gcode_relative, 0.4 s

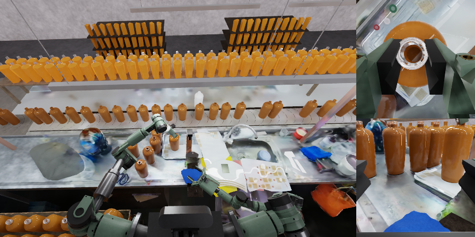R 347 -60 144, 64 77 -4, 77 -64 0, 75. L 617 60 198, 24 -27 -93, -74 -68 0, 21. Camera -86 8 1276, 62 1 -78, -1 -100 -2

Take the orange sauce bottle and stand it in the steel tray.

T1 G91 G1 X0.0 Y0.0 Z0.0 A0.0 B0.0 C0.0 S74.9
T2 G91 G1 X0.7 Y-0.4 Z-2.8 A0.0 B0.0 C0.0 S0.0
